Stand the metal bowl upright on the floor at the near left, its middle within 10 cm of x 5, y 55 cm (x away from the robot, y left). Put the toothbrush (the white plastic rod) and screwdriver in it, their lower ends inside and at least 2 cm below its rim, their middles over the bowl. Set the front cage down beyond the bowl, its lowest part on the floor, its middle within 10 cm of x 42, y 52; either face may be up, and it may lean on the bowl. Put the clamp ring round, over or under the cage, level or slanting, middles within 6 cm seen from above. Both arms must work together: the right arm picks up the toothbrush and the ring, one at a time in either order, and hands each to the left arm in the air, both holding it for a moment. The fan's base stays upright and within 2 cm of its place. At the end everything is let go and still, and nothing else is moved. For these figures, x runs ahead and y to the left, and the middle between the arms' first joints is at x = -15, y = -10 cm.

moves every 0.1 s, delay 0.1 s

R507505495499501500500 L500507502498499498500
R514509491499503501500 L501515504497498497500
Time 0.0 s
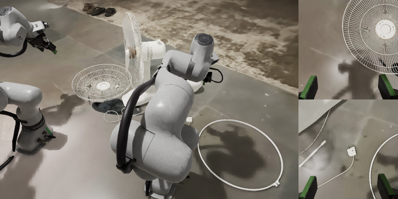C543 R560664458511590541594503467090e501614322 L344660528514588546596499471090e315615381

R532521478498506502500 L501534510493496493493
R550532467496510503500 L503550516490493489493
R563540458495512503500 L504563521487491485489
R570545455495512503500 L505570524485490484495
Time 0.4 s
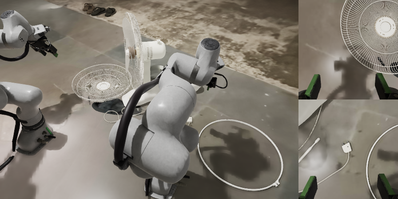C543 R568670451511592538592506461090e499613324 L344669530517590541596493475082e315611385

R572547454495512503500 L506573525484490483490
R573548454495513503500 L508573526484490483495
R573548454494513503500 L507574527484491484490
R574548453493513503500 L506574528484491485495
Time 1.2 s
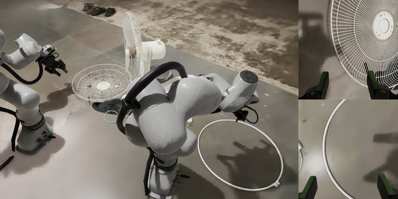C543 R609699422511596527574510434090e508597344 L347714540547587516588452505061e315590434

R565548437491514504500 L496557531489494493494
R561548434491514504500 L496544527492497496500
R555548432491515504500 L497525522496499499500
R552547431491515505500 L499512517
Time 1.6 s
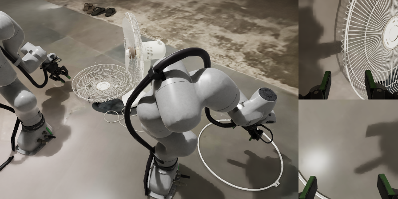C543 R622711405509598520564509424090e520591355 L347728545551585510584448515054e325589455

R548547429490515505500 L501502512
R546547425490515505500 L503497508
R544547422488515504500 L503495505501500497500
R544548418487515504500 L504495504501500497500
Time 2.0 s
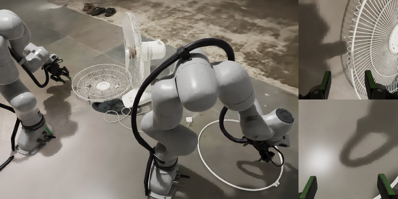C543 R632725385505599515549511413090e537590372 L346731548550586509585449516054e330591462

R543549417486514505500 L503496503
R540551417486514506500 L503498502
R529548439490509506500 L502499501
R521544462494505505500
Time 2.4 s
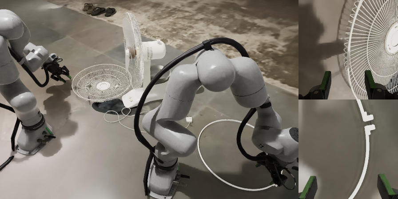C543 R642738361503600503533502406090e556597393 L347730549552585509584447515054e330591462

R514536484498502504500
R511529496
R510520501
R509513501
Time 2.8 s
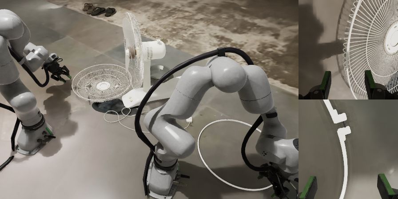C543 R645749354499600498529498404090e569607399 L347730549552585510584447515054e330591462

R508507501
R508502501
R507500501
R507499501
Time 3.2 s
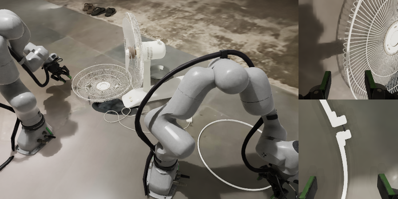C543 R645752354498600498529498404090e571609400 L347730549552585510584447515054e330591462

R506499501
R506499501
R505499501
R503499501
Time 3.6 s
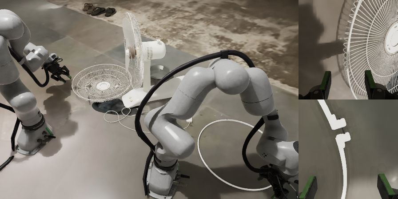C543 R646752354499600499529499404090e572609400 L347730549552585509584447515054e330591462

R501499502
R500500502
R499500502
hold
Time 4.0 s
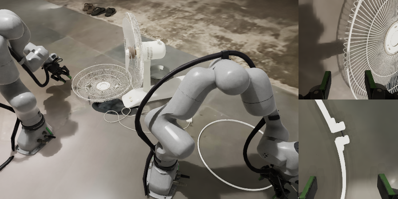C543 R647752354499600499530500404090e572609399 L347730549552585509584447515054e330591462

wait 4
L502503501
L504506501
L510514503500500500489
L516522504500501500489
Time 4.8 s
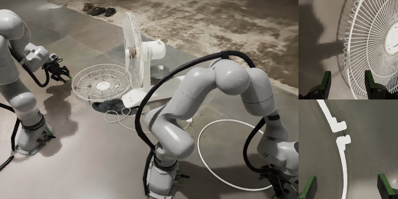C543 R647752355499600500530500404090e572609399 L347730549552585510583447516053e331591463

L519527505500501500488
L518531505
L515528505
L511525505
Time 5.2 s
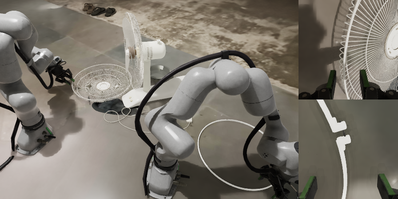C543 R647752355499600500530500404090e572609399 L352737549553584510583446516040e337593468

L508518504
L506512503
L504507502
L502503502
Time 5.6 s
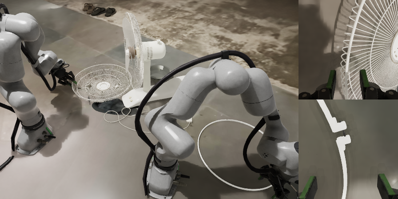C543 R647752355499600500530500404090e572609399 L355742550552585509583447516040e342596473

L502501501500501500460
L502501501500501500460
L502501500500501500462
L501501500500500500473
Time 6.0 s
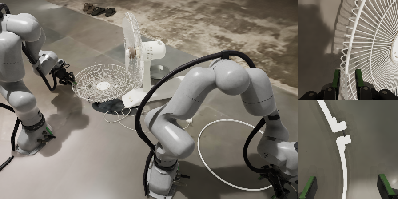C543 R647752355499600500530500404090e572609399 L355742550552585509583447515022e343596474

L500501500500500500483
L500501500500500500493
L499500500500500500494
L499500500500500500494
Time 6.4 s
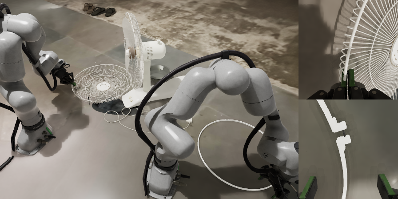C543 R647752355499600500530500404090e572609399 L355743550552585509583447515006e343596474

L499500500500500500494
hold
hold
hold
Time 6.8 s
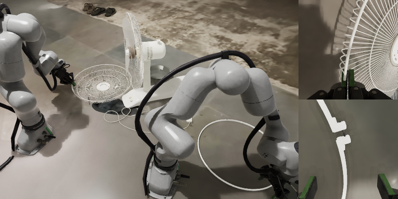C543 R647752355499600500530500404090e572609399 L355743550552585509583447515006e343596474

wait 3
L497495501
L494491502
L488479505
L482467507
L475458510
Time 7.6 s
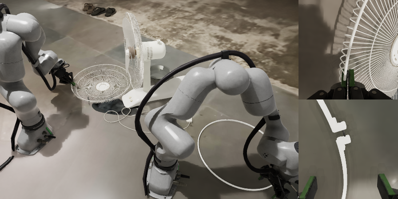C543 R647752355499600500530500404090e572609399 L352741552551586508585449514006e341596473

L473452512
L465456516500498497494
L459462520500498495494
L448471526499498495494
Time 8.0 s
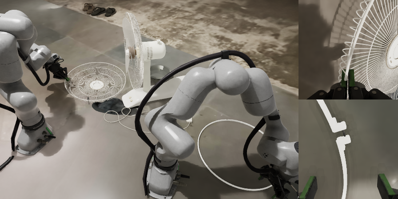C543 R647752355499600500530500404090e572609399 L340732557549587510585450514006e336594471

L439479531499498496494
L432487535
L429493537
L429497538498502499494
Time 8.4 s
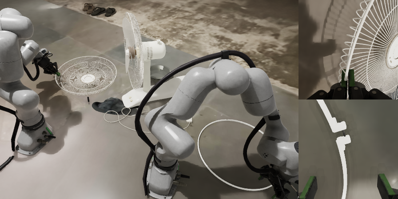C543 R647752355499600500530500404090e572609399 L322728564552585512583447516006e333596476

L429498539497502499494
L430498540497502499494
L431498542498502499494
L433500542498502499494
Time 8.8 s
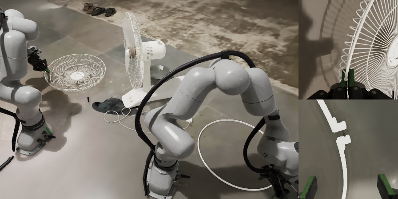C543 R647752355499600500530500404090e572609399 L299728574551585512584448516006e329605490

L434501542498502498494
L440507539498502498494
L445512537498502498494
L461513530499501498494
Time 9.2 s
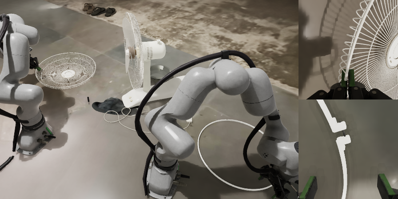C543 R647752355499600500530500404090e572609399 L274731584550586511584449516006e319619503

L475511525499501497494
L492503519499501497494
L502495515500501497494
L508490512500500497494
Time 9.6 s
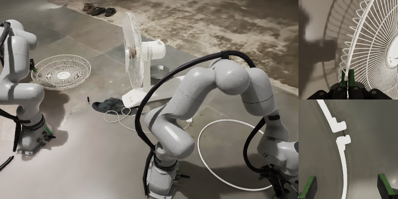C543 R647752355499600500530500404090e572609399 L266737588550586509585450515006e312628508

L510487509500499496494
L510486507500499496494
L509487506500498496494
L507489505500498497494
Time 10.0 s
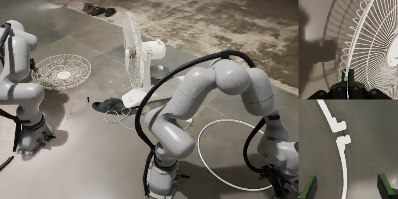C543 R647752355499600500530500404090e572609399 L267736589551586508585449514006e312629508

L505492503
L503495501
L502497499
L501497499
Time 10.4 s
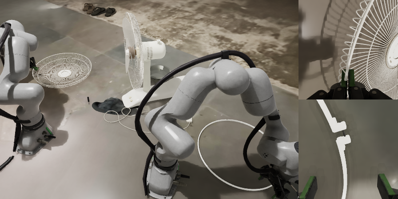C543 R647752355499600500530500404090e572609399 L268734591552585509584447515006e312629508

L501498499
L501498499
hold
hold
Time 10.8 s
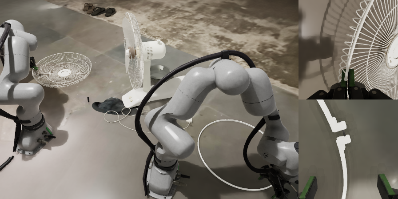C543 R647752355499600500530500404090e572609399 L268733591552585509583447515006e312629508

L501501498
L501501498
L501501498
hold
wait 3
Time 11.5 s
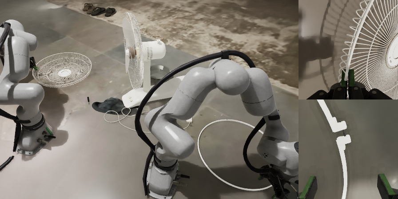C543 R647752355499600500530500404090e572609399 L268733591553585509583447516006e312628508

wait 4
L499503503
L500505505500500500494
L500511512499500499494
L499517518498500498494
L497523519
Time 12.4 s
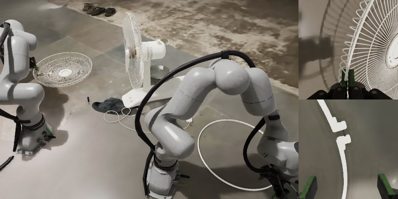C543 R647752355499600500530500404090e572609399 L270734591554584509582445515006e311629508

L495527517
L495526513
L495522511
L495517510
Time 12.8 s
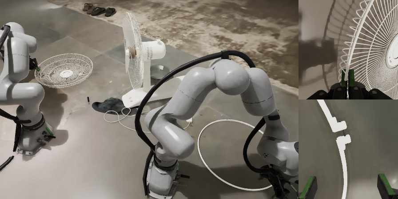C543 R647752355499600500530500404090e572609399 L270740593555583508582445516006e309633510

L495513509
L496510509
L496508508
L496507508499500500539
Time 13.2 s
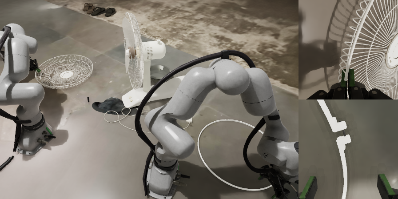C543 R647752355499600500530500404090e572609399 L270741594555583508582445516006e308635511

L496507508499500500539
L497507507499500500538
L496510503499500501528
L497510500499501501519
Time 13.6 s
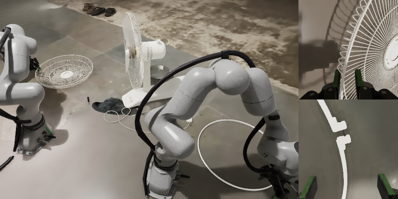C543 R647752355499600500530500404090e572609399 L269741596556583509581444516030e308636511

L498508498499501501509
L498503498
L499500498
L499498498
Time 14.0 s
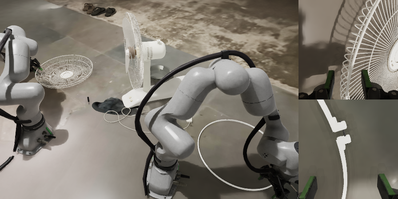C543 R647752355499600500530500404090e572609399 L269743596555583508581444516045e307639512

L499498498
L500498498
L500498498
L501498498
L497493498
L494487497
L487472496
L482459495
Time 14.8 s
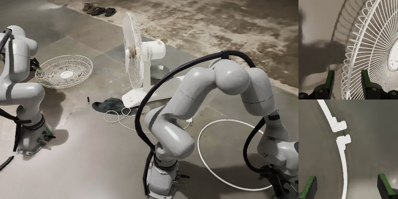C543 R647752355499600500530500404090e572609399 L267741596555583508582445516045e307637511

L496441495
L513429495
L546438497499501498500
L572453496499502496500
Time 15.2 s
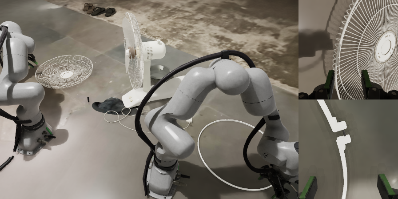C543 R647752355499600500530500404090e572609399 L266725597556583509581444515045e307632508

L594476494498503494500
L606492491498504492500
L608500491499503492500
L606502491500503492500
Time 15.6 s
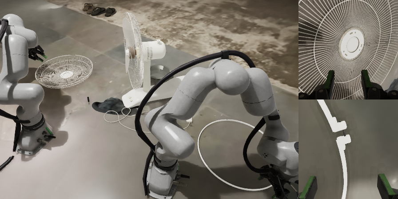C543 R647752355499600500530500404090e572609399 L296716598563578504577437511045e317621504

L604499492501502492500
L603496493502501492500
L602495495502500492500
L602495496502500492500
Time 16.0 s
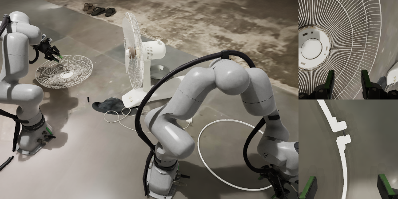C543 R647752355499600500530500404090e572609399 L323716598569573501573431507045e326616501

L601495496502500491500
L600496497501501491500
L599497497501501492500
L598498498501501492500
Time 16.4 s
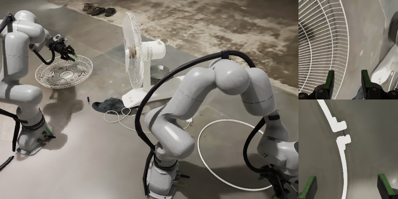C543 R647752355499600500530500404090e572609399 L359714598577564497564424503045e334613498

L598498499501500492500
L598498500501500493500
L597500500501500493500
L597502502501501493500
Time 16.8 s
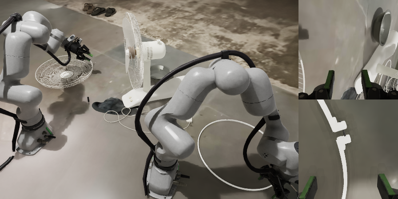C543 R647752355499600500530500404090e572609399 L387712598582558495558418500045e340613498

L596507503501501494504
L595512505501500494500
L595518505500500495500
L595522504500500496500
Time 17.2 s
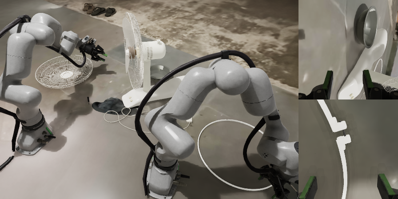C543 R647752355499600500530500404090e572609399 L417711596586551493551414497049e347616499

L595528502500499497500
L595531501
L593536499500498499500
L590539497
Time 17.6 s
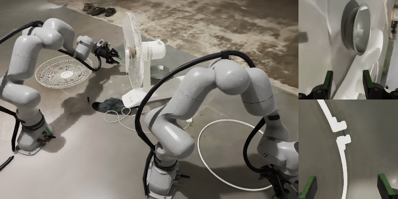C543 R647752355499600500530500404090e572609399 L446717593588547491547412495049e357624502

L572535500
L555530503500497500500
L531520508500497500500
L514512511500496500500
